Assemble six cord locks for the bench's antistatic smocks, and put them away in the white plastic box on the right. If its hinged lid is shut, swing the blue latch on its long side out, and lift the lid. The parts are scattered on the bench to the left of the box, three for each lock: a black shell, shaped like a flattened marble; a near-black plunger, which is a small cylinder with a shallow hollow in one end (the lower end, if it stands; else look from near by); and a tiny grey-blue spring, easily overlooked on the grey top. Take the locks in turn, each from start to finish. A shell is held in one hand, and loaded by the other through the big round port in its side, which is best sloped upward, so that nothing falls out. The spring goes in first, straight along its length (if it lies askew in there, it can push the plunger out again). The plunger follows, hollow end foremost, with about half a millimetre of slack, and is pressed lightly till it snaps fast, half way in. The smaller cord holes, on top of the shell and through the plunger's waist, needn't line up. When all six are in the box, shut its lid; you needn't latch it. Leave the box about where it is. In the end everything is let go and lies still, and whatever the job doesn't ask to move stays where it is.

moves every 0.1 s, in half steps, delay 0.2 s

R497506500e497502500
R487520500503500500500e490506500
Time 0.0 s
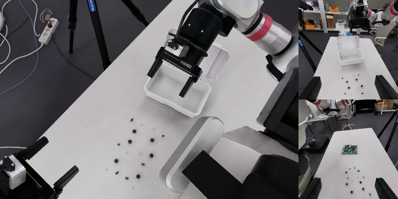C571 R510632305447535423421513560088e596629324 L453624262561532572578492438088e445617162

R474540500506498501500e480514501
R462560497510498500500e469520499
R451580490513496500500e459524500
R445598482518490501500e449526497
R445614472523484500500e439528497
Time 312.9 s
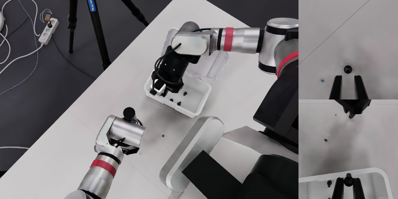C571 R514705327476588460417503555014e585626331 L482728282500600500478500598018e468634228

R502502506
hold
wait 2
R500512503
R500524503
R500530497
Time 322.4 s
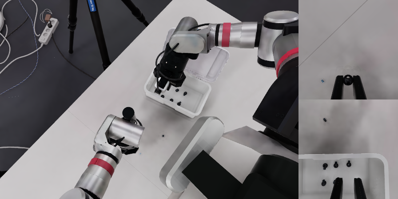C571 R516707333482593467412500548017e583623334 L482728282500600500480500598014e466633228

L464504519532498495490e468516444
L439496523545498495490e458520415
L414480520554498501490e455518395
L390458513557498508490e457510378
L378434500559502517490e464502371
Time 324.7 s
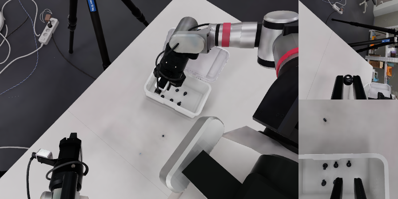C571 R516707333482593467412500548017e583623334 L434693281485553583514418555014e451630172

L494440444521530537490e508470440
L510440436520536538490e507464438
L527444430517540538490e508460440
L543452425513544536490e508456445
L553462422509546531490e507456451
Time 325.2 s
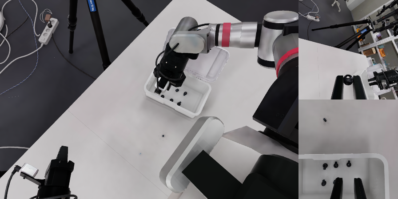C571 R516707333482593467412500548017e583623334 L434677268497532595552420529014e452622157

L557470421507546528490e508456458
L558478426503542523490e505460465
L553486435501536517490e504466473
L541492449500528513490e504474482
L524494469501518507490e503484490
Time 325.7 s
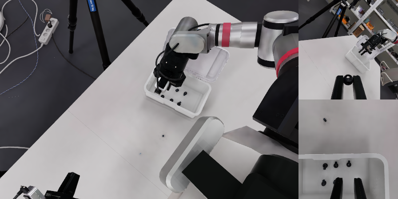C571 R516707333482593467412500548017e583623334 L448669249528528592576435497014e454612147

L508496488500506503490e502494496
hold
hold
hold
hold
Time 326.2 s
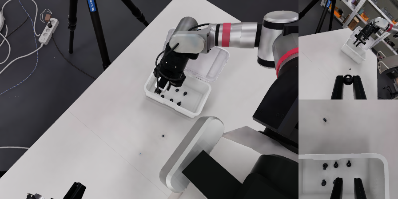C571 R516707333482593467412500548017e581623334 L452668243536529589578439489014e455609144

R488500472502480503500e490504500
R463494415506432511500e463512501
R446488374508398517500e439516500
R455486395505414516500e444512501
R481494454503460508500e474504500
R495500491501492502500
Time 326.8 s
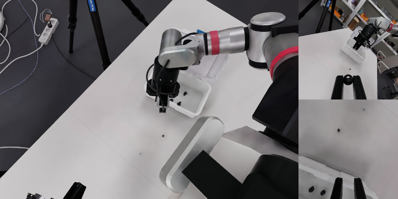C571 R509705314493593464401490494017e576625334 L452668244536529589578438489014e455609144

hold
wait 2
R498502494501496502500e496502498
R493510485502486503500e489508496
R488522469502472506500e475514491
R481532454503458508500e462520487
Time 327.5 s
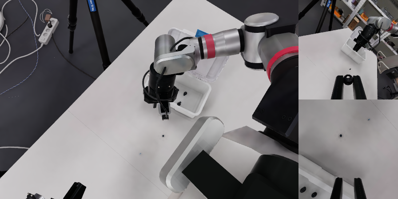C571 R509705312494593464401489488017e572626334 L452668244536529589578438489014e455609144

R477538442506444511500e452524482
R474540431507434515500e446526477
R473542424508426517500e439524472
R472542423509418518500e433522467
R471540421509410518500e427520463
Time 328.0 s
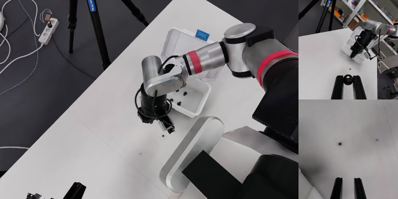C571 R504714298501595468420482443017e561631329 L452668244536529589578438489014e455609144

R472536426512406518500e426516459
R470532430515406519500e428510458
R470526437515408519500e432506457
R471522444515412519500e439502459
R474518454515418516500e446500461
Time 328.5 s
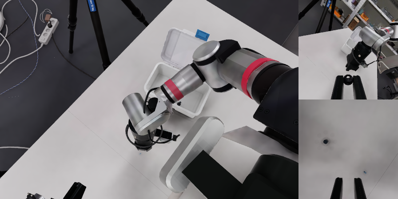C571 R497724280507598482492482402017e544635319 L452668244536529589578438489014e455609144

R476514463516428513500e453498463
R478510472514442512500e462496469
R484506480510456510500e473496478
R488502489507474505500e484498487
R495500497504490502500e493500495
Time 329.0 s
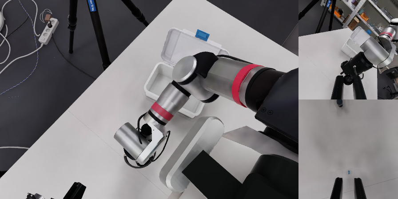C571 R491728269501600497555497416017e532635310 L452668244536529589578438489014e455609144

hold
hold
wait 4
R499510498
R498520497
R499526496
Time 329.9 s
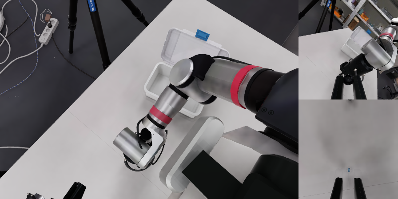C571 R490728269500600500561500421017e530635308 L452668244536529589578438489014e455609144

R501524494
R502516496
R502514499
R502514499
R502512499
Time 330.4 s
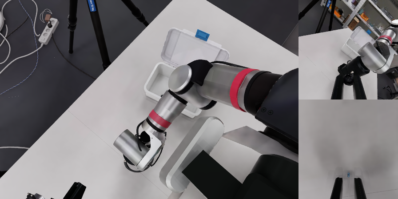C571 R489733268500600500561500421017e530637305 L452668244536529589578438489014e455609144

R502508499
R502504499
hold
R502502499497500500488
R502502499497500500488
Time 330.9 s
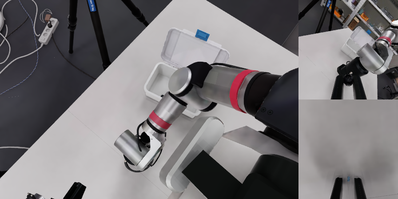C571 R489735268500600500561500421017e530638304 L452668244536529589578438489014e455609144

R503502500500502500494
hold
hold
hold
hold
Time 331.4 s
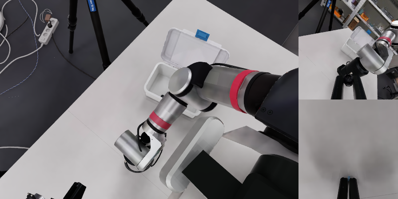C571 R489735267500600499561500421002e530638304 L452668244536529589578438489014e455609144

R500492503
R500482503
R497476500
R494474499
R494474499
R496474498
R496484498
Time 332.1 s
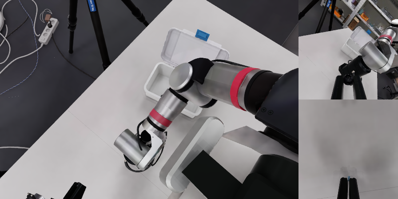C571 R490731268500600500561500421002e530636307 L452668244536529589578438489014e455609144

R497494500
hold
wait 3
R494494487494504502500e504502502
R484482451479512512500e521510507
R469462412459526522500e543522512
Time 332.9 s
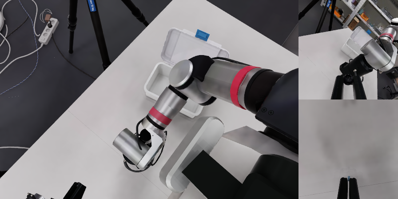C571 R489728268500600499561500421002e531636308 L452668244536529589578438489014e455609144

R450430395442538530500e562530514
R427390405431548539500e579532516
R412352437429556546500e592530513
R408326484432558549500e598526511
R418312529437556550500e599520509
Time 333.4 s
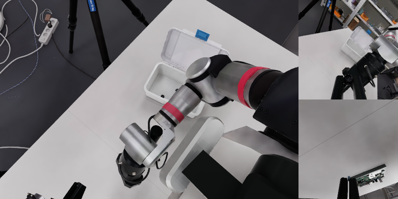C571 R476709246467586461537473411002e544641311 L452668244536529589578438489014e455609144

R440316563449552548500e593512505
R464338574460542542500e582506501
R483374565471530534500e563502499
R495424545485518520500e538500500
R501470517496506508500e516500500
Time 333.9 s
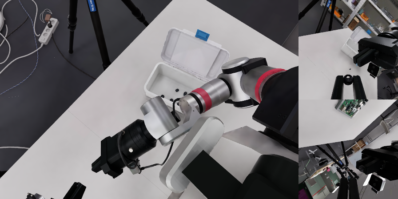C571 R459665256420539455517442420002e566645313 L452668244536529589578438489014e455609144

R501494504
hold
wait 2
R477510490e480508485
R436526471e440518466
R426524459e429516462
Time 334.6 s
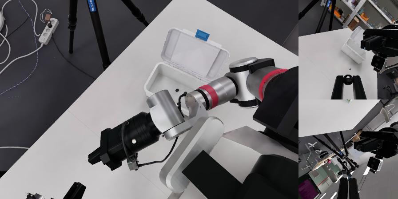C571 R458659260416533458516440421002e568645312 L452668244536529589578438489014e455609144

R460508473e460508478
R490500490
hold
hold
hold
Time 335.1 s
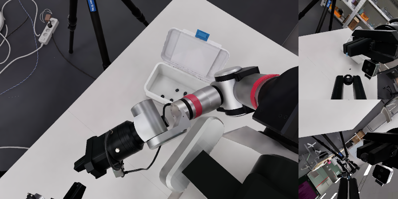C571 R448662255416533457516440422002e560648307 L452668244536529589578438489014e455609144

R497498487
R496496475
R495498471
R495498471
R498502471
R499504470
R504508479
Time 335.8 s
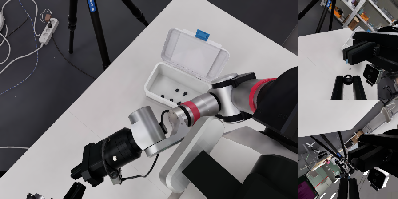C571 R447661249415532457517440422002e558649302 L452668244536529589578438489014e455609144

R506508488
R505508493
R503506495
R503506495
R503506495
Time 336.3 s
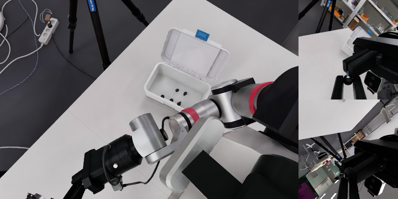C571 R448663245416532457516440422002e559651299 L452668244536529589578438489014e455609144

R502502496
hold
R502500499499500498515
R502500499499500498515
R500500497500500500509
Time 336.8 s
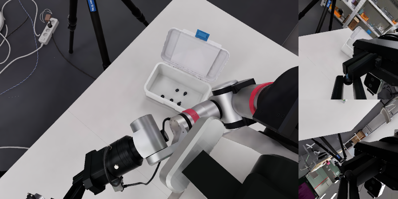C571 R448664245416533457516440422004e559651298 L452668244536529589578438489014e455609144

hold
hold
hold
R495492507
R490486510
R491486517
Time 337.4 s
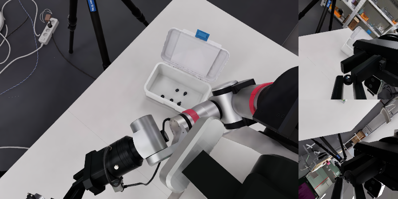C571 R448663245416533457516440422016e559651298 L452668244536529589578438489014e455609144

R496494518
R499496518
R498494517
R498496514
R499498511
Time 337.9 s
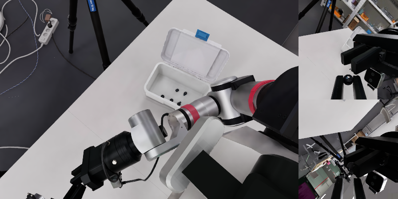C571 R447662248416533457516440422016e558650301 L452668244536529589578438489014e455609144

R502500512
R502500512
R502500512
R500498510
R500498510
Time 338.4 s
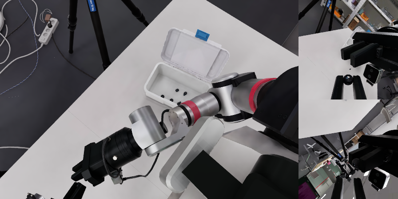C571 R447662250416533457516439422016e559649303 L452668244536529589578438489014e455609144

R499498508
R499500508
R500500510
R500500510
R500498510
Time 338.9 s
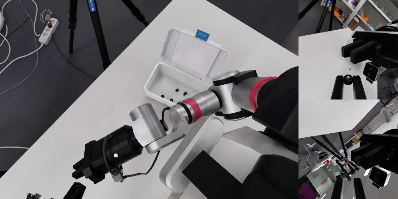C571 R448662252416533457516439422016e559649305 L452668244536529589578438489014e455609144

R500498510
R500500510
R500500510
R500500510
R501498507
